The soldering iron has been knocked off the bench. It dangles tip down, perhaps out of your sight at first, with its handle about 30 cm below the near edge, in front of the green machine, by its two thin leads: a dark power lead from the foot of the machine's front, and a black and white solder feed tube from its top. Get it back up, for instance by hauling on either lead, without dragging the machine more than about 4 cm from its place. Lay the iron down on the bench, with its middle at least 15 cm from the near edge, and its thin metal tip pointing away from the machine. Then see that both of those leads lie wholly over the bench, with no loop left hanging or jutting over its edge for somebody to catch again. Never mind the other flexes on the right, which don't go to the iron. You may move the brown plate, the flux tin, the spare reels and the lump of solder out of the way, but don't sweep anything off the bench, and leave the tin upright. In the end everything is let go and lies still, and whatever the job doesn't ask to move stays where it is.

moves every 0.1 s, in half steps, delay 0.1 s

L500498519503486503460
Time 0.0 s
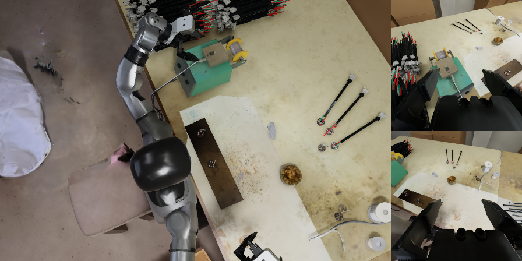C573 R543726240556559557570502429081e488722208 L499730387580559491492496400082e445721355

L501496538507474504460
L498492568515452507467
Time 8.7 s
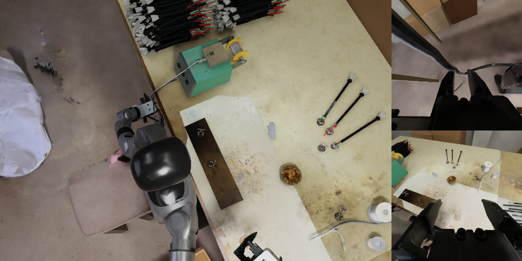C573 R543726240556559557570502429081e488722208 L454830377561563548533534412004e438780319

hold
hold
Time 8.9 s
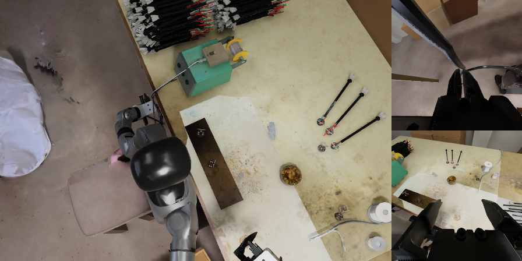C573 R543726240556559557570502429081e488722208 L454830377561563548533534412004e438780319

hold
hold
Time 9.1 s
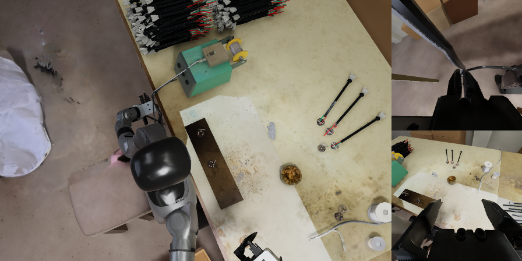C573 R543726240556559557570502429081e488722208 L454830377561563548533535412004e438780319

hold
hold
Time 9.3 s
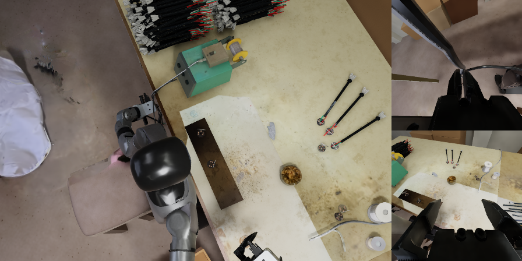C573 R543726240556559557570502429081e488722208 L454830377561563548533534412004e438780319

hold
hold
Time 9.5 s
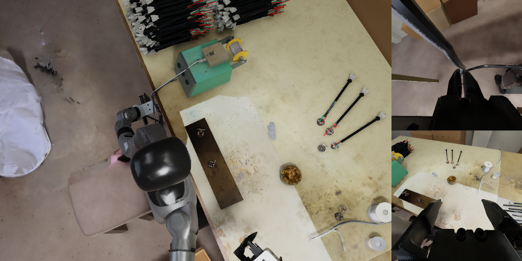C573 R543726240556559557570502429081e488722208 L454830377561563547533534412004e438780319

hold
hold
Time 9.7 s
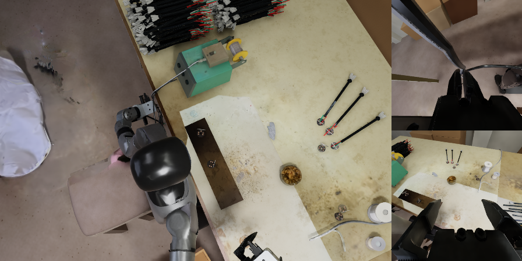C573 R543726240556559557570502429081e488722208 L454830377561563547533534412004e438780319

hold
hold
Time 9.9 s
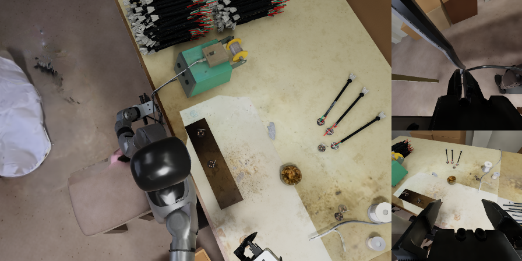C573 R543726240556559557570502429081e488722208 L454830377561563547533534412004e438780319

hold
hold
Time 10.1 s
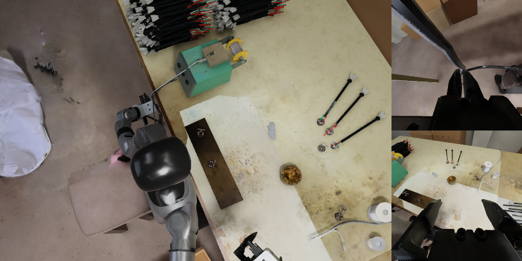C573 R543726240556559557570502429081e488722208 L454830377561563547533534412004e438780319

hold
hold
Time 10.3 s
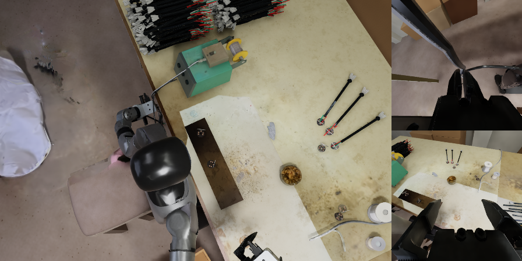C573 R543726240556559557570502429081e488722208 L454830377561563547533534412004e438780319

hold
hold
R499498510509488499474 L484482491
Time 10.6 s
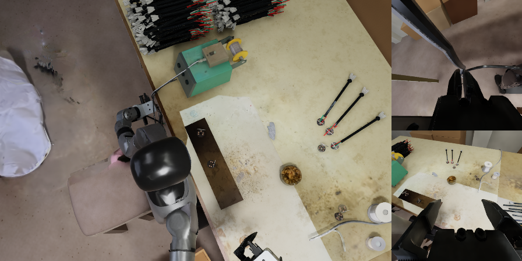C573 R543726240556559557570502429081e488722208 L454830377561563547533534412004e438780319

R498498520518476495474 L469464484498504499496
R498498533530458491485 L455428478499508496496
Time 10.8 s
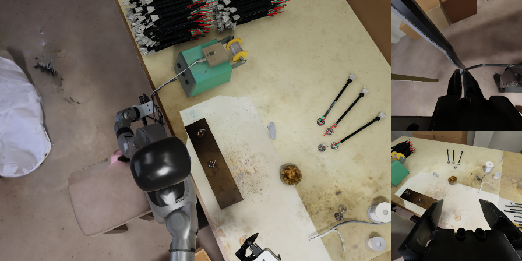C573 R543726241554558561573504431065e488722208 L452830376561565545531533411004e437779318

R497500543537446488500 L450398480502510492496
R495504549540438485500 L465376483503510490496
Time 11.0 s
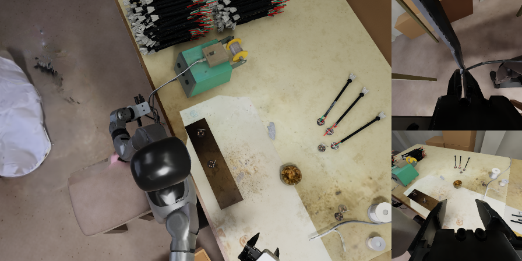C573 R543726244548550572581507441057e488725207 L447824372563566542529530409004e434777316

R491506550541436483500 L485366487504510489496
R487508548539436481500 L505358491504510487496
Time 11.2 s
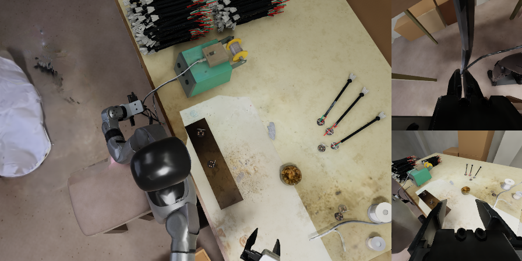C573 R543726249532535588593508463057e490729206 L444812370566565538526529408004e430774311

R485510550538436478500 L513356493506508487496e453442469
R479510554536434478500 L518358491506508487496e450430472
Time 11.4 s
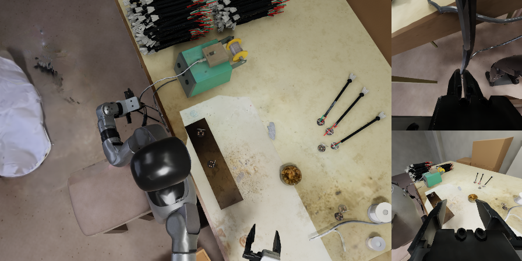C573 R542726253517523596598505482057e493732206 L443801369568563537524529407004e426769308

R476508557537434476500 L525362487502510486496
R465506565537434476500 L530362484503512482496
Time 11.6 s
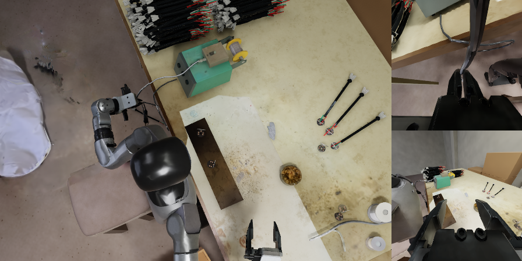C573 R540727257503515599600500497057e496733207 L444792367570562535523528407004e423764306

R460504567537436476500 L525362480505510483496
R440498586536436480500 L522362475508510481496
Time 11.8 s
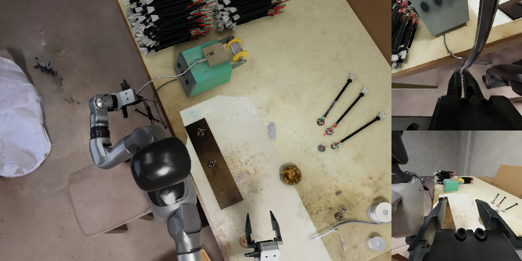C573 R538727262484504599598491516057e501734208 L446782366574559532520526406004e420759305

R425492600533438481500 L523362472510510482496e477418478
R407484611526448489500 L525364466510512480496e486414472
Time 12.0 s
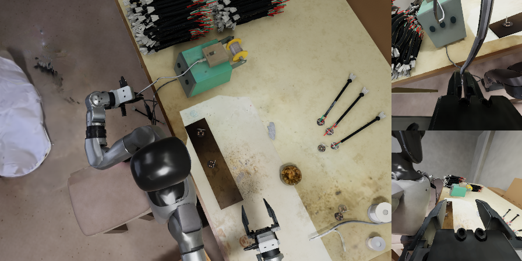C573 R533727270465497594592481534057e506734210 L448771363577556531519526405004e418753304

R399482615518460495500 L529366461511512478496
R393492615505472506500 L533366460514512475496
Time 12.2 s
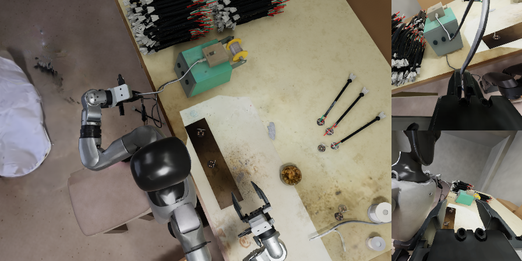C573 R525724280451492587585472546057e511733212 L450760360580552528516526405004e417746301

R390502617494478506500 L530366457513510477496
R393530615481482513500 L528366458513508479496
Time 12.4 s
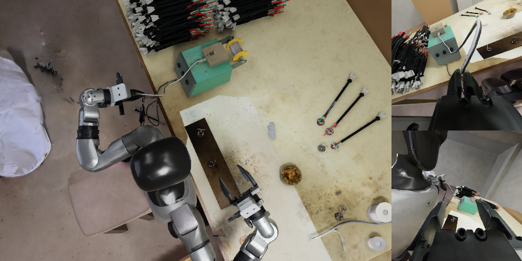C573 R513722293442489581579470553057e519736217 L453747355586545526514528405004e417739299

R395546616476484511500 L526366458513506479496
R402576612467484511500 L524366462510502482496
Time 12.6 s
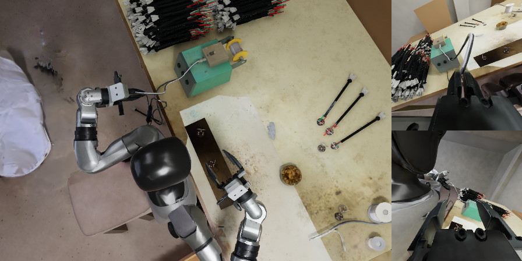C573 R506722301438489578577474558057e524739222 L455739352588541525513529405004e418735297

R408592608462484507500 L522364463509498484496e528428471
R419614598461482505500 L518374470509496486496
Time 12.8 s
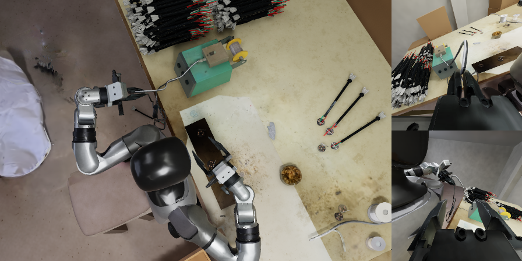C573 R497728310434492574574481564057e532745233 L458729349590537524513529405004e419730295

R426624590461480503500 L517386474510494486496
R447622576466484500500 L510408480509496490496
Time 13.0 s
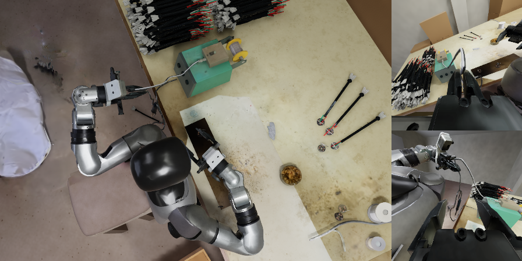C573 R489736318428498570569491571057e535750245 L459720346591535525515529405004e422723293

R456612560472484496500 L507424483509496492496
R470588541480484496500 L504444489508496494496e496500505
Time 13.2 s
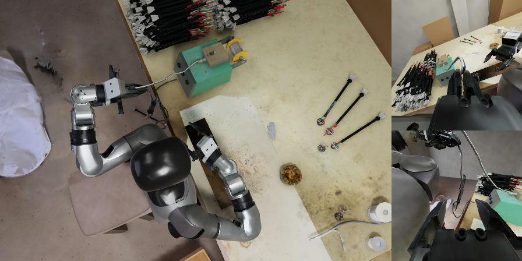C573 R483749327424505565565501576057e534756255 L461712345591533526516529406004e423720292

R476570530486486498500 L502458492508496494496e488510511
R486544517492490498500 L499470496509496497496
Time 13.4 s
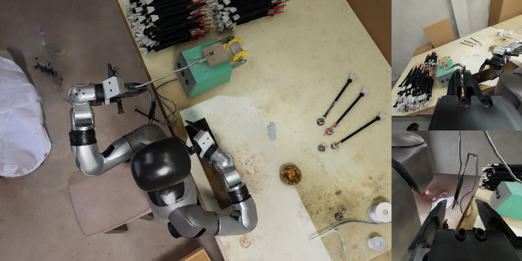C573 R482756330422509562562506578057e533759259 L462710344592531524515528405004e423720293

R489524509497492497500 L494478498511494499496
R491506503501494496500 L492480498511496499496
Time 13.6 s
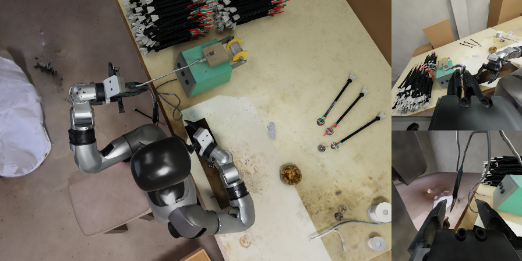C573 R481759331421510561562507578057e532760260 L462710344592532525516528405004e422720294

R494498500 L492480498511496497496e495508503
R494492498505496497500 L492482498509496497496e495508503
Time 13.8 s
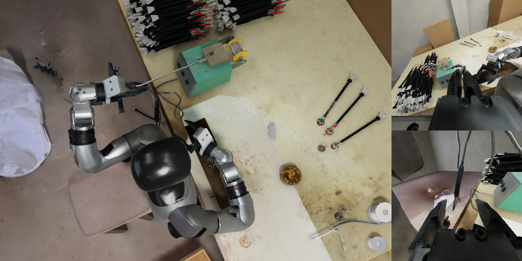C573 R481761331421511560561508579057e532760260 L462710344591532525516528405004e422721295

R494490498504496499500 L492482498511496497496
R494490498 L495484496509498499496
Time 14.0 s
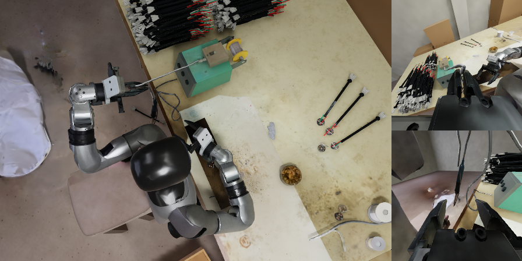C573 R481761331421511560561507579057e532761261 L462709344591531526517529406004e421721295

R492488498 L495484496509498499496
R495490496 L495484496507498498496
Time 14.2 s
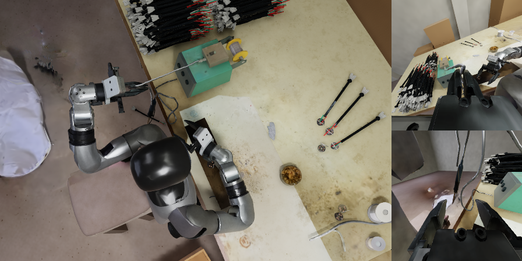C573 R481760331421511560561507579057e532761261 L462709344591532526517529406004e421721295

R496492499 L495484496507498498496
R498494499 L495484496508498496496
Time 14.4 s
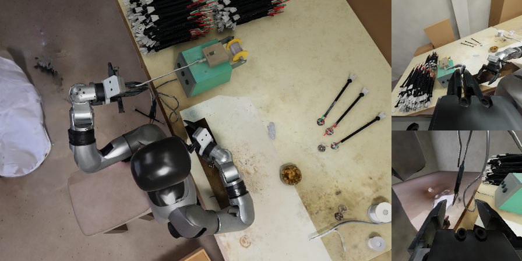C573 R480760331420511560560507579057e532760261 L462709344591532526517529406004e421721295

R500496500 L495484496509498497496
L495486496509498497496
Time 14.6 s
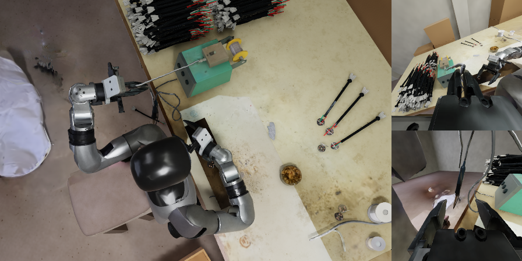C573 R480760331420511559560506580057e532760261 L462709344591532527517529406004e421721295

L495486496509498497496
L495486496507500498496
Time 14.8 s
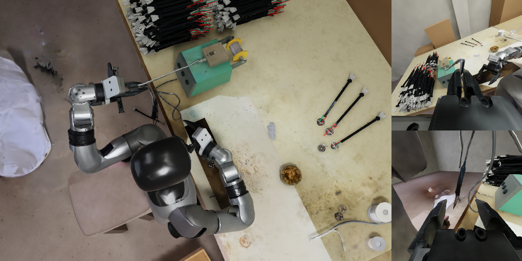C573 R480759331420510559560506580057e532760261 L461709344591531527518530406004e421721295

L499492497
hold
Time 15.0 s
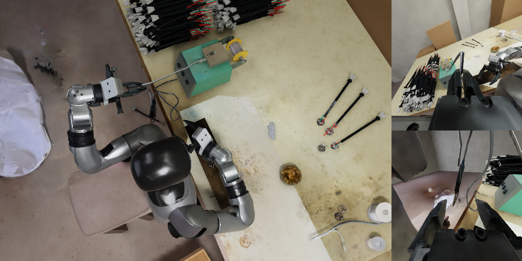C573 R480759331420510559560506580057e532760261 L461707343591529528518532407004e421722294

hold
hold
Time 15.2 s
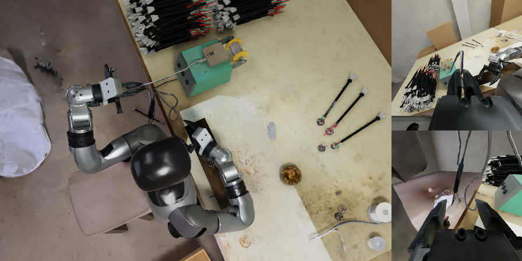C573 R480759331420510559560506580057e532760261 L461707343591529528518533407004e422722294

hold
hold
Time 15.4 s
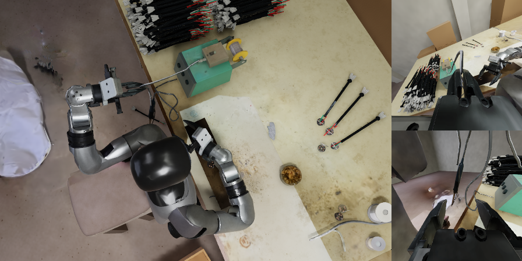C573 R480759331420510559560506580057e532760261 L461707343591529528518533407004e422722294

hold
hold
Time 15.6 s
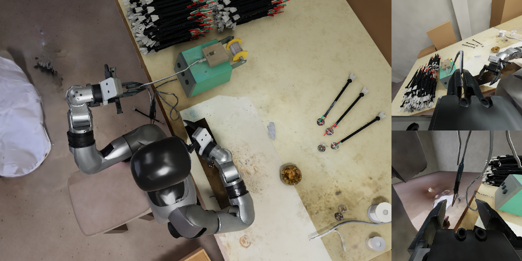C573 R480759331420510559560506580057e532760261 L461707343591529528518533407004e422721294

hold
hold
R482496509494502506483
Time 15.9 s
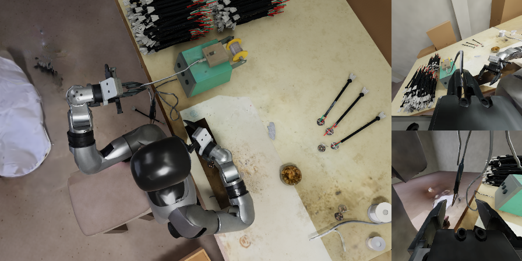C573 R480759331420510559560506580057e532760261 L461707343591529528518533407004e422721294

R467492517490506514483
R443488528481508521490
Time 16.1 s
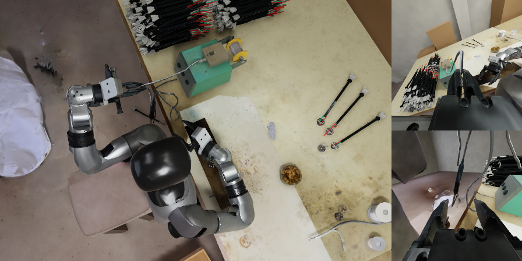C573 R478758332420509560560509579041e531761263 L461707343591530528518533407004e422721294

R432488536475512526500
R431494541478510523500
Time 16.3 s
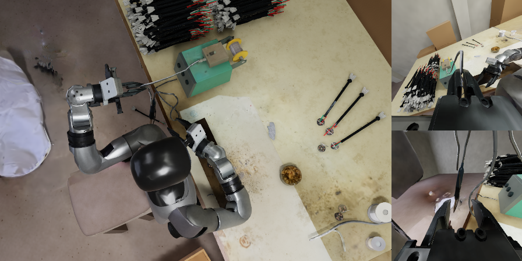C573 R473757335421507561562514577040e529762266 L461707343591530528518533407004e422721294

R440504546482508517500
R447514549487506508500
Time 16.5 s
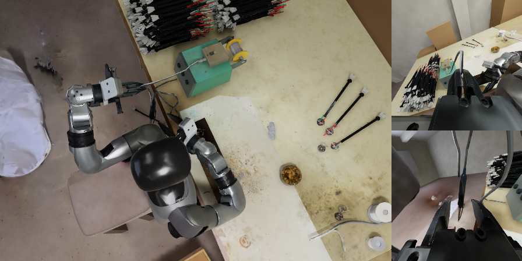C573 R467755338422504563562522575040e525764272 L461707343591530528518532407004e422721294

R450518547491502503500
R460520542494502498500
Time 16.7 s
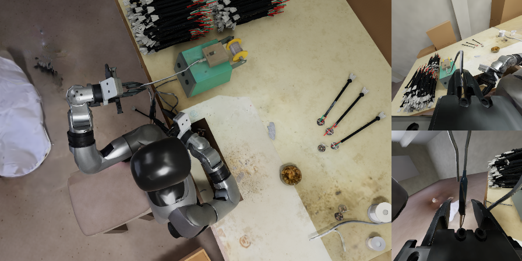C573 R462755343423503563562526574040e521765277 L461707343591530528518532407004e422721294

R465520537
R472514529
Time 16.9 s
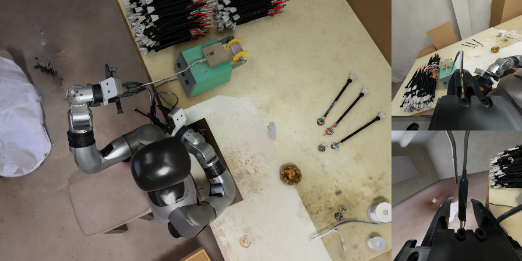C573 R458756347423504564562527573040e517765281 L461707343591530528518532407004e422721294

R476512524
R485510516
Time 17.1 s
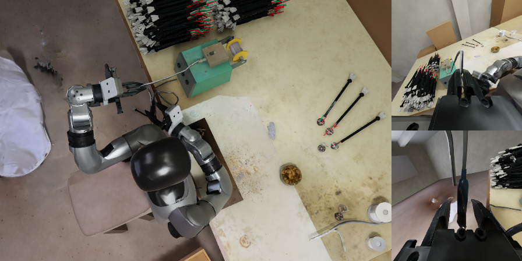C573 R456757349423505564563527573040e515765283 L461707343591530528518533407004e422721294

R489508509
R493508502
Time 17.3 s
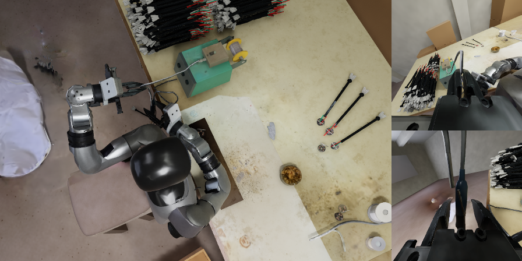C573 R455757350424505565563527572040e514765284 L461707343591530528518533407004e422721294

R492504500
R492504498
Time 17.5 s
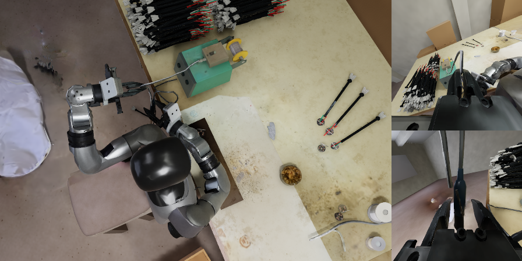C573 R455757351424505565563527572040e514765284 L461707343591530528518532407004e422721294

R492504498
R494504498
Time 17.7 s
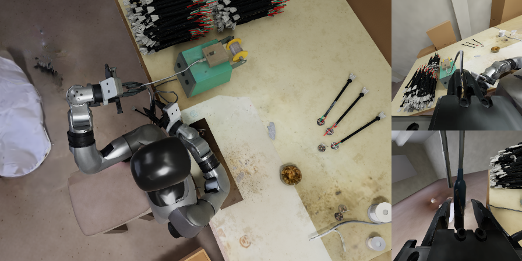C573 R455757351424505564563527573040e514765284 L461707343591530528518532407004e422721294

R496504499
hold
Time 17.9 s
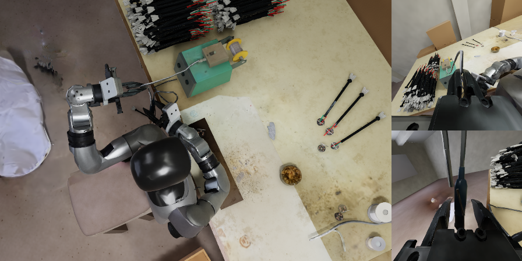C573 R455758350424506564563527573040e514765284 L461707343591530528518532407004e422721294

hold
hold
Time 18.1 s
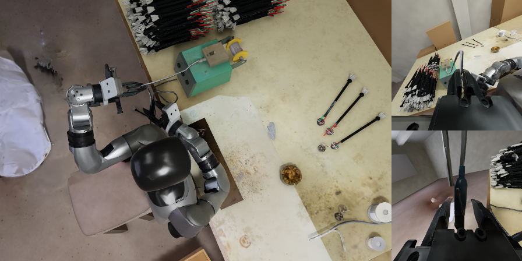C573 R454758350423506564563527573040e514765284 L461707343591530528518532407004e422721294

hold
R500500500499500502460
R500500500499500502460
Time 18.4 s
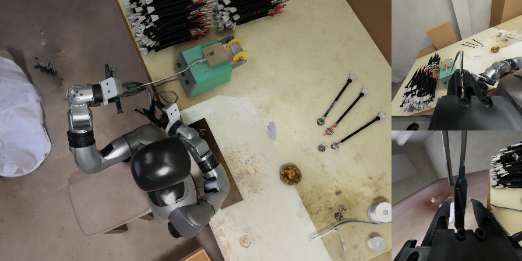C573 R454758350423506564563527573026e514765284 L461707343591530528518532407004e422721294

R500498500500500500474
R500500500498500499482
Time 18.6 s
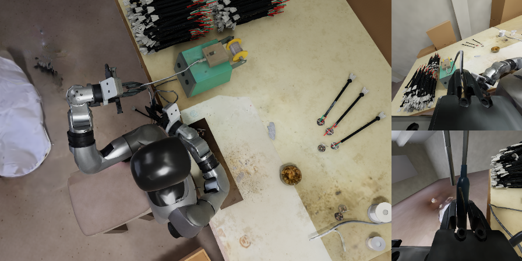C573 R454758350423505564563528573018e514765284 L461707343591530528518532407004e422721294

R500500500498500499482
R500500500500500500482
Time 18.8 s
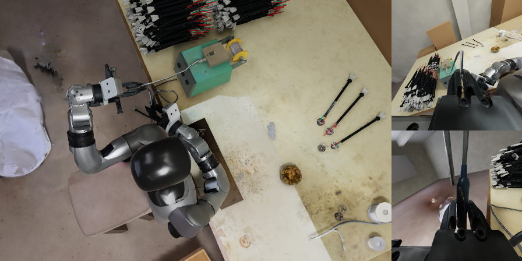C573 R454758350423506564563528573018e514765284 L461707343591530528518532407004e422721294

hold
hold
